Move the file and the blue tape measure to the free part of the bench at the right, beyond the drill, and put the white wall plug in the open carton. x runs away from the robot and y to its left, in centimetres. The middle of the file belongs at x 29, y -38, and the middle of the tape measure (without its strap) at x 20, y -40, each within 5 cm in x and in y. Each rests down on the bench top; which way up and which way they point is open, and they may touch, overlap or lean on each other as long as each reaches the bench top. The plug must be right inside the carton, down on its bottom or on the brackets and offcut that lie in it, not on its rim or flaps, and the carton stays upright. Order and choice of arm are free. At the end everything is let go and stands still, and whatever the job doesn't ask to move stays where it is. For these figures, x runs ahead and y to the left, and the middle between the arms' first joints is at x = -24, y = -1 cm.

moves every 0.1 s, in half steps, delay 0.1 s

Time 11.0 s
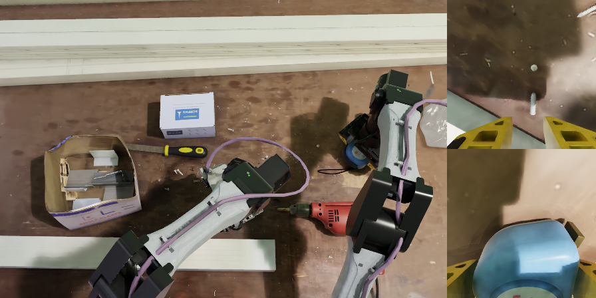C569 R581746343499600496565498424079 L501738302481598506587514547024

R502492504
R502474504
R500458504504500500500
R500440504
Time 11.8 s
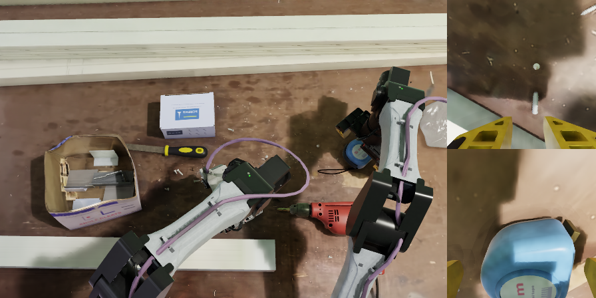C569 R581742344499600497566498425093 L501738302481598506587515547024

R500434500508502498500
R500434500508502498500
R500430502508502498500
R502426506510502499500
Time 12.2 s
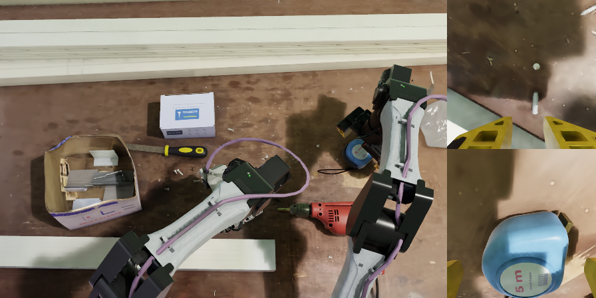C569 R581740343499600496566498425093 L501738302481598506587515547024

R502426506510502497500
R500434502508502498500
R500440500508502498500
R500444500508502498500
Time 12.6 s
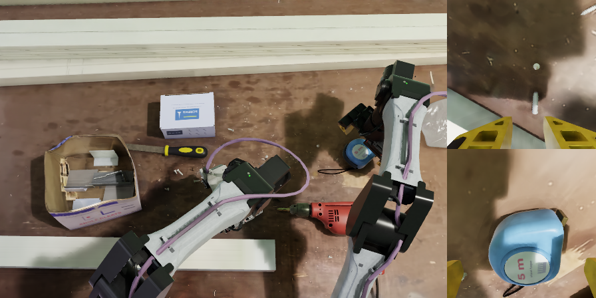C569 R581737344499600497566498425093 L501738302481598506587515547024

R500448502508502498500
R500448502508502498500
R500448502510502499500
R500448504510502499500
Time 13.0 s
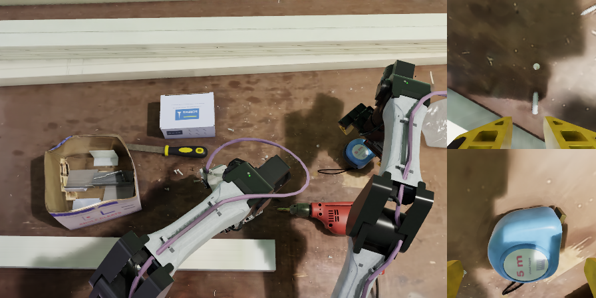C569 R581737343499600497566498425093 L501738302481598506587515547024

R500452504510502499500
R500468504506502498500
R500490500
R498506498
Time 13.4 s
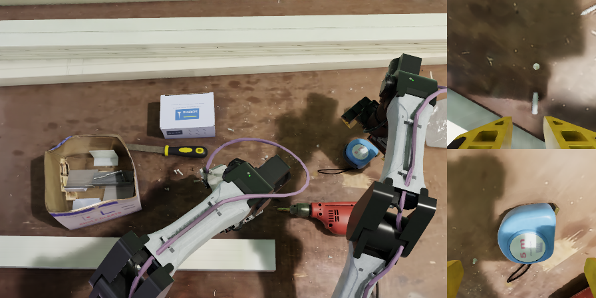C569 R581729344501600502566501425093 L501738302481598506587514547024

R498510498
R500510500
R500510500
R500510500
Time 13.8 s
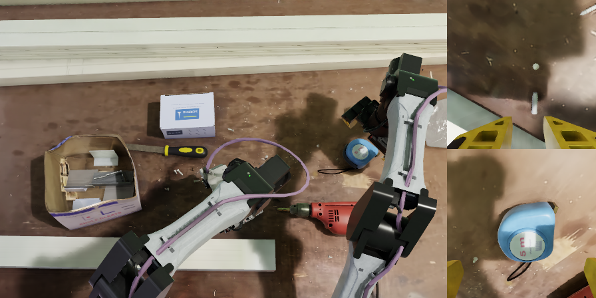C569 R581729344501600502565501424093 L501738302481598506587514547024

R500510500
R500510500
R500508500
R500508500
R500508500
R500508500
R500508500
R500508500
R500506500
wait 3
